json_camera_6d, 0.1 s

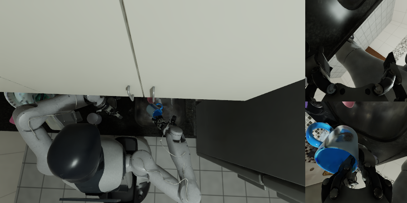R 17 117 1128, -48 -40 78, -19 92 35, 7. L -248 97 1074, 50 57 65, 66 25 -71, 119. Camera 1424, 0 -22 -98
{"right": {"position": [0.017, 0.117, 1.128], "rotation": [0.858, -0.025, 0.514, -0.185, 0.916, 0.355], "gripper": 0.007}, "left": {"position": [-0.248, 0.097, 1.074], "rotation": [0.567, -0.785, 0.250, 0.655, 0.246, -0.714], "gripper": 0.119}}

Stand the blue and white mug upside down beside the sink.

{"right": {"position": [0.004, 0.137, 1.117], "rotation": [0.813, -0.120, 0.570, -0.192, 0.869, 0.457], "gripper": 0.000}, "left": {"position": [-0.222, 0.095, 1.067], "rotation": [0.600, -0.763, 0.241, 0.590, 0.218, -0.778], "gripper": 0.119}}
